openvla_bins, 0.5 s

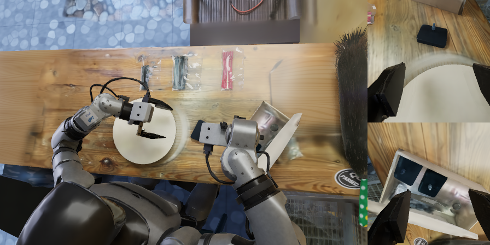R 141 46 592, 19 13 97, 17 -98 10, 69. L -53 0 669, 89 26 37, -23 96 -14, 79. Camera 708, -19 -13 -97

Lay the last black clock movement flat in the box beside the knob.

118 125 132 120 122 93 224 109 125 125 124 125 111 255
